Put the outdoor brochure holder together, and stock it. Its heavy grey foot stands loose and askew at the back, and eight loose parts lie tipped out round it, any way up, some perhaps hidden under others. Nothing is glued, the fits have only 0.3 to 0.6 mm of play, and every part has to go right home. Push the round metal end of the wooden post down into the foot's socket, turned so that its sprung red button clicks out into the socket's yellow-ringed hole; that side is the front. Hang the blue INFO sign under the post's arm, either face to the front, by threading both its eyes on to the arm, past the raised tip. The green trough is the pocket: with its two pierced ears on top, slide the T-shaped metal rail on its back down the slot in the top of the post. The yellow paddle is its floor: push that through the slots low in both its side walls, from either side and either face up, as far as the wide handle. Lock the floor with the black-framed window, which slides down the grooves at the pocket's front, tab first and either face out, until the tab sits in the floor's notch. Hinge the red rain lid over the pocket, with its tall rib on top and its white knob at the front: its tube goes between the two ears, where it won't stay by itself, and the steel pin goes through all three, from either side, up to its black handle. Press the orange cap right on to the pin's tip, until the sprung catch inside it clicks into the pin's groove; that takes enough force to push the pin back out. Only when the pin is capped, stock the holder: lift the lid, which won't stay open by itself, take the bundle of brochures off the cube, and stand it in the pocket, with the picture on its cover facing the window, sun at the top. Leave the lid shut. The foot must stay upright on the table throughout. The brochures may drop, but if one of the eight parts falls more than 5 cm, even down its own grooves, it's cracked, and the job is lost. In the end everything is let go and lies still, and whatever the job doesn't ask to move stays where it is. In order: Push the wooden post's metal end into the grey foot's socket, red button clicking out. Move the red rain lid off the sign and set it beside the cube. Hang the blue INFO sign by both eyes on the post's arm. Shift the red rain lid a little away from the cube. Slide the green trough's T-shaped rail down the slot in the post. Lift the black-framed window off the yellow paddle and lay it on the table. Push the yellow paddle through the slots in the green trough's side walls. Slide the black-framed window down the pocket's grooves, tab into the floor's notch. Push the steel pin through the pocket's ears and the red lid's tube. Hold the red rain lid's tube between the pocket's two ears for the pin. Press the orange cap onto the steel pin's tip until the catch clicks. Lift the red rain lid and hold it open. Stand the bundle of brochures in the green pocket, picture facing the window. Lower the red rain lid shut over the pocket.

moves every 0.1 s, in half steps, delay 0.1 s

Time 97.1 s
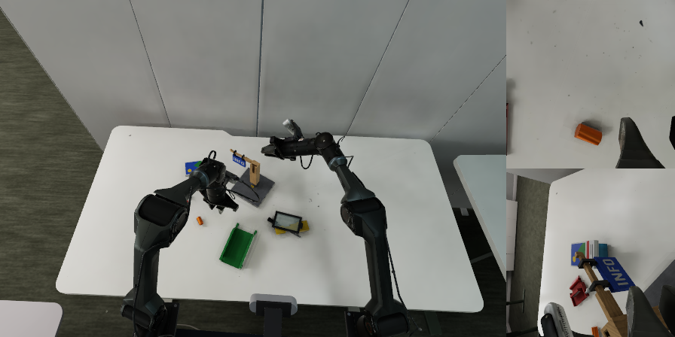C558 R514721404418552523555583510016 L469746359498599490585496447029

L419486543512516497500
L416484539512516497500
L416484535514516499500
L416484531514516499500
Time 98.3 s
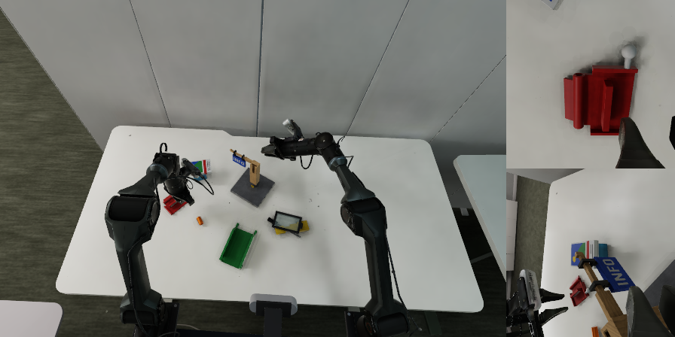C558 R514721404418552523555583510016 L436744368497600497572500431029

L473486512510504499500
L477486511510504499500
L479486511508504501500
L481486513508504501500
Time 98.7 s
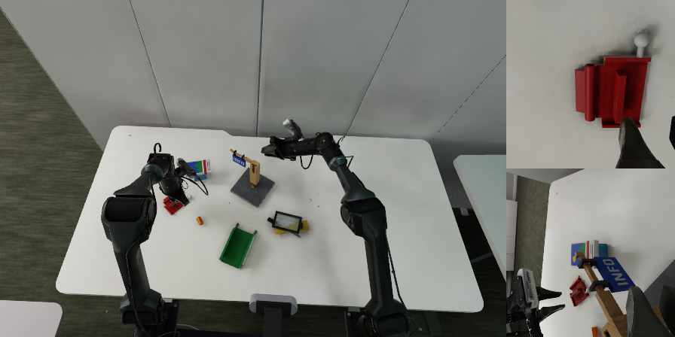C558 R514721404418552523555583510016 L432744368497600498571501429029

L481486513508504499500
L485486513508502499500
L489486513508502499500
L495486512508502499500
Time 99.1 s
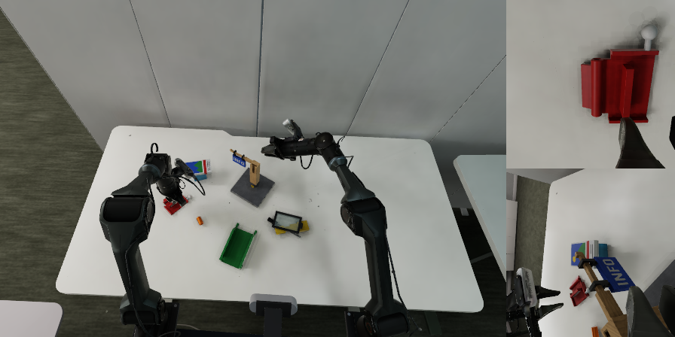C558 R514721404418552523555583510016 L430744368497600498570501428029

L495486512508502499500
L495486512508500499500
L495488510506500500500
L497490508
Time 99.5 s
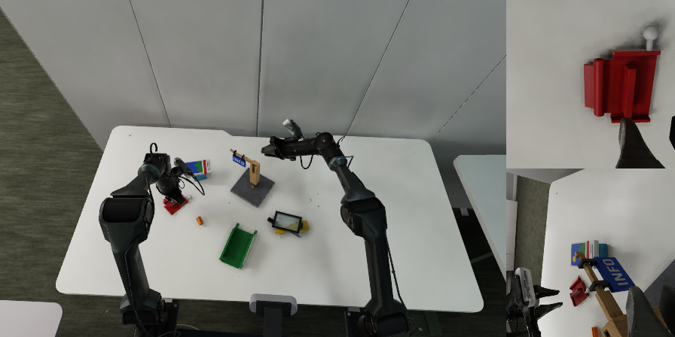C558 R514721404418552523555583510016 L429744368497600499569502428029

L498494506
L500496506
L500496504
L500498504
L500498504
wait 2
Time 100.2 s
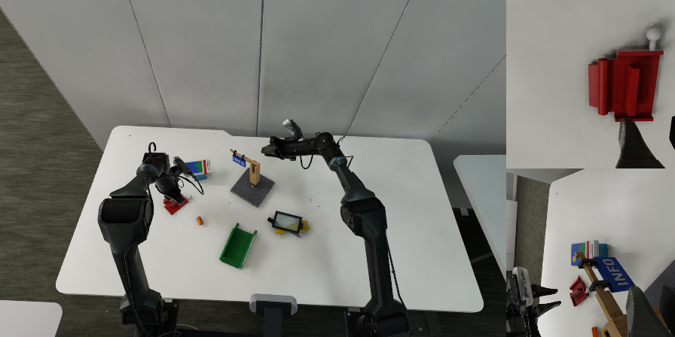C558 R514721404418552523555583510016 L429743369497600501569503428029

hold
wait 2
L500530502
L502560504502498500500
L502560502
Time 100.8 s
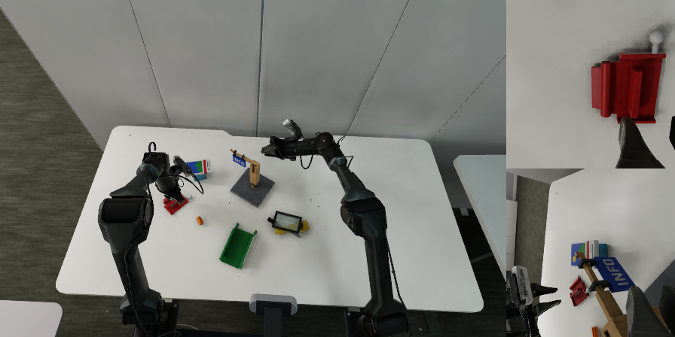C558 R514721404418552523555583510016 L429744371497600503569504428029

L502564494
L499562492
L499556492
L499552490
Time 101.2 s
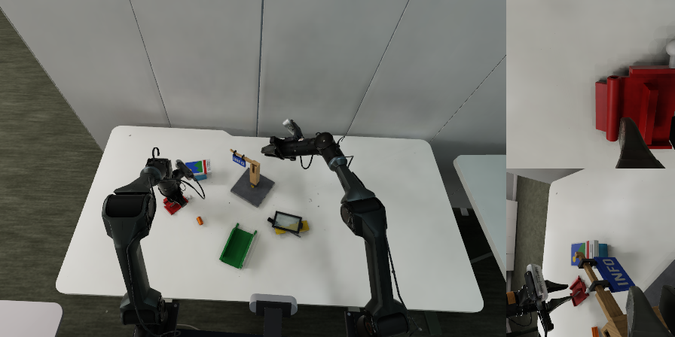C558 R514721404418552523555583510016 L429752372497600504569505428029

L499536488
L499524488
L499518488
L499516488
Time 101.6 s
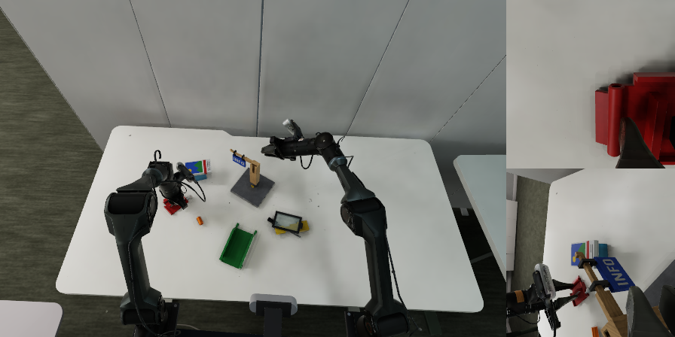C558 R514721404418552523555583510016 L429755372497600505569505428029

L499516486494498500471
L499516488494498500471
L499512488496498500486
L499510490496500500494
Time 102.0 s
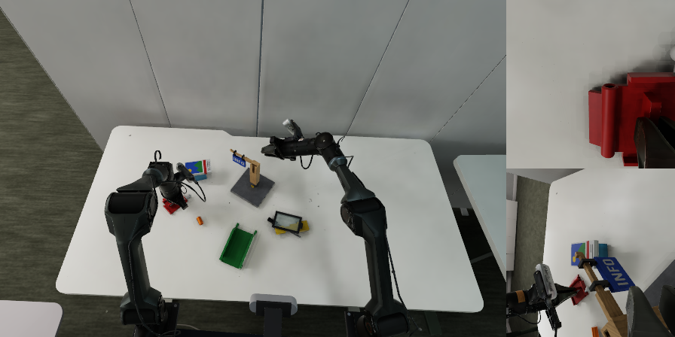C558 R514721404418552523555583510016 L429756372497600504569505428006

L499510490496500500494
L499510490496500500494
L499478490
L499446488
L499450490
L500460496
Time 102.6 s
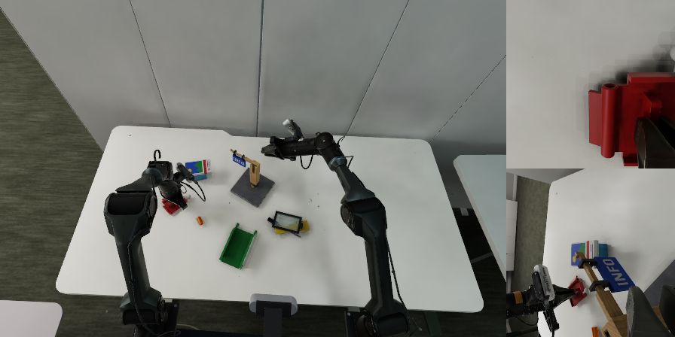C558 R514721404418552523555583510016 L429754370497600502570504428006

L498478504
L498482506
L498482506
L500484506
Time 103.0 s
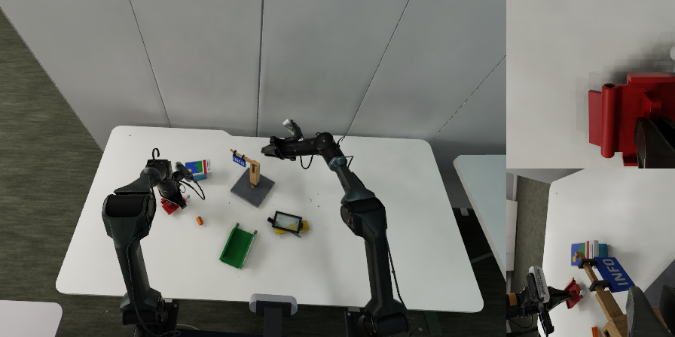C558 R514721404418552523555583510016 L429751369497600501570503428006

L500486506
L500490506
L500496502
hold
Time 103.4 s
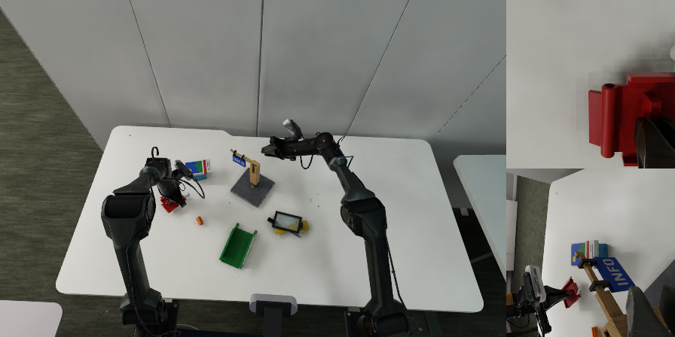C558 R514721404418552523555583510016 L429750370497600502570504428006

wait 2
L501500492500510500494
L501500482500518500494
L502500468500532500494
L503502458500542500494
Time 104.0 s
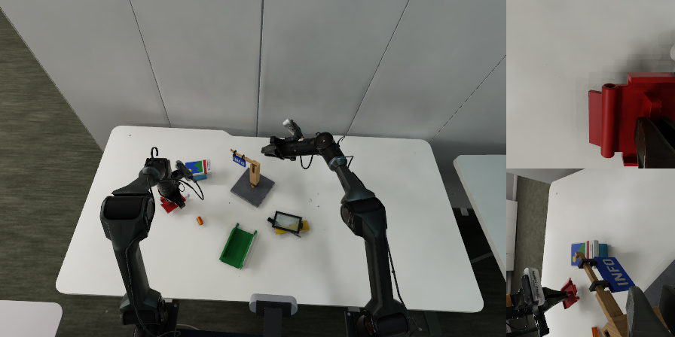C558 R514721404418552523555583510016 L429749369497600502565504424006

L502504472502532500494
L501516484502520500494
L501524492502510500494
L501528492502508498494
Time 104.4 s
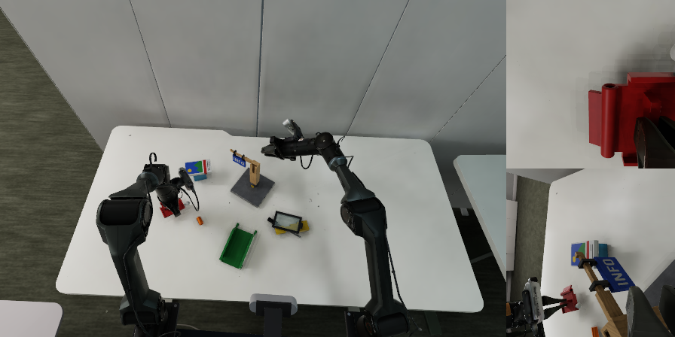C558 R514721404418552523555583510016 L429749364497600503551504414006

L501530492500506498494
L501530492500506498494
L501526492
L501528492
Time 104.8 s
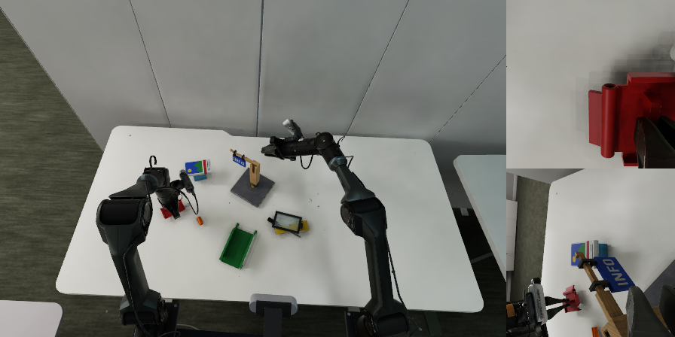C558 R514721404418552523555583510016 L429751364498600505548505413006

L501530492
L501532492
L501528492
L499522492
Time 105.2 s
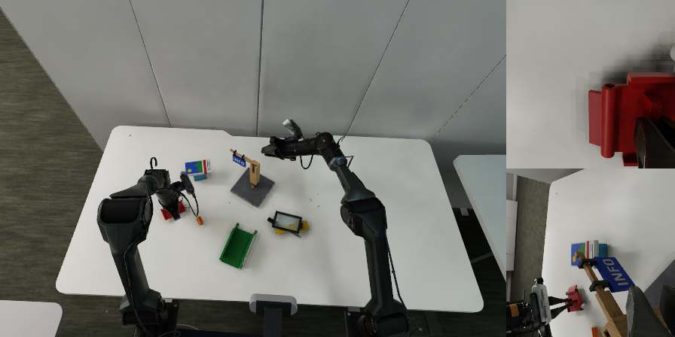C558 R514721404418552523555583510016 L429753364498600505548505412006

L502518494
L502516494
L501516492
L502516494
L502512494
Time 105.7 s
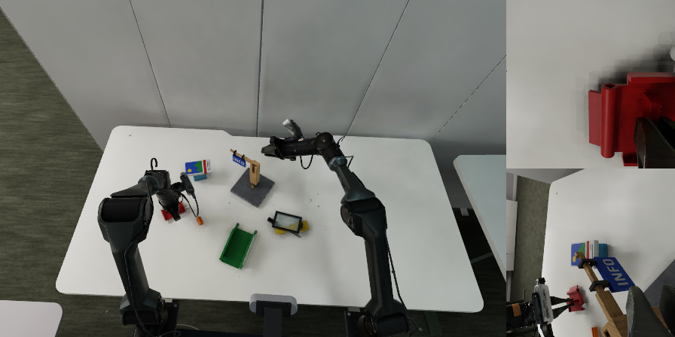C558 R514721404418552523555583510016 L429755364498600505548505412006

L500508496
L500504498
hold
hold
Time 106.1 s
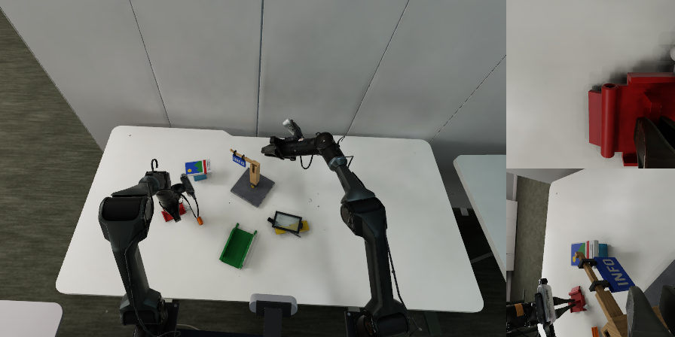C558 R514721404418552523555583510016 L429756363499600504548504412006

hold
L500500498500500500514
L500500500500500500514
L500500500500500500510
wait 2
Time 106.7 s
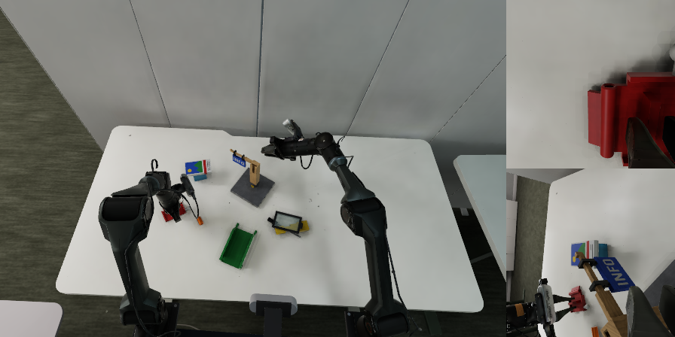C558 R514721404418552523555583510016 L429756363499600504548504412019

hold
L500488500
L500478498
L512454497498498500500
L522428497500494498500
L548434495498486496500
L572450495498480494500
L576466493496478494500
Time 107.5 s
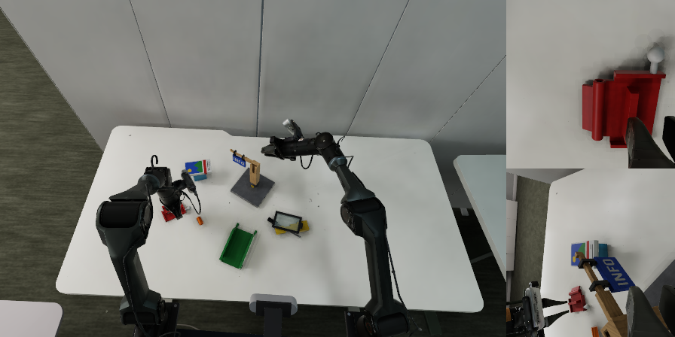C558 R514721404418552523555583510016 L433748362499600503551503414019

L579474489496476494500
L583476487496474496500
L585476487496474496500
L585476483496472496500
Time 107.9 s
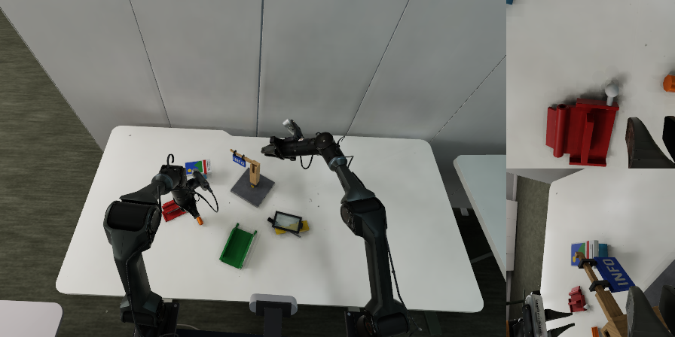C558 R514721404418552523555583510016 L446746360501600499562498421019

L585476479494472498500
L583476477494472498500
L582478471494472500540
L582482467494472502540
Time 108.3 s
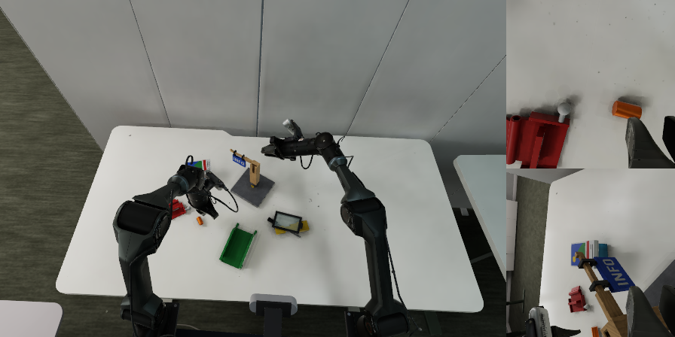C558 R514721404418552523555583510016 L459744355502600495572495431026

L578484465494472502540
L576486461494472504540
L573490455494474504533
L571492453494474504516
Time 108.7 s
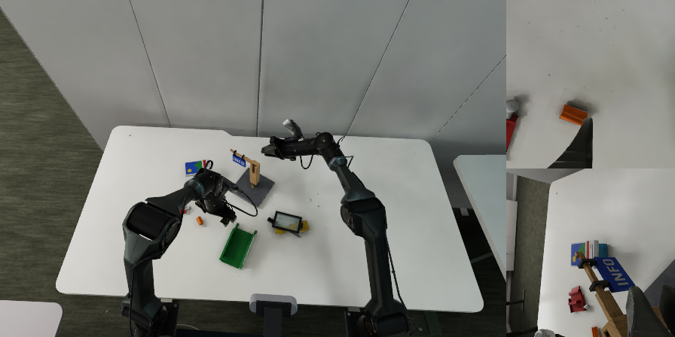C558 R514721404418552523555583510016 L472743349501600492582495443089

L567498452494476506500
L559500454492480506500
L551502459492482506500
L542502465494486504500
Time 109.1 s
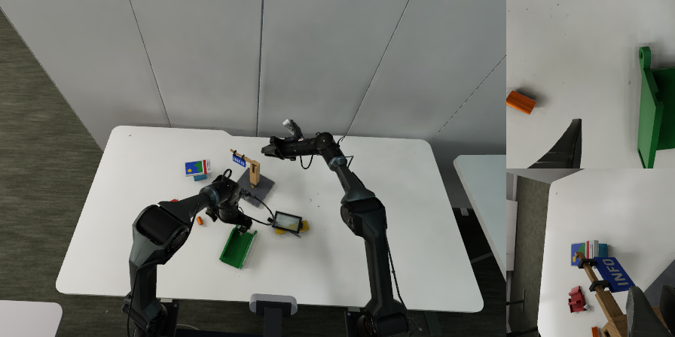C558 R514721404418552523555583510016 L482743341499599489588496453099

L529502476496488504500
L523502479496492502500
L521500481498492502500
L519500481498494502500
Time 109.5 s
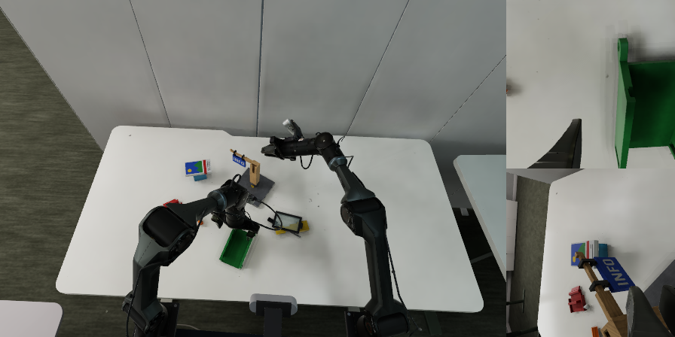C558 R514721404418552523555583510016 L487744337498599487591497458099

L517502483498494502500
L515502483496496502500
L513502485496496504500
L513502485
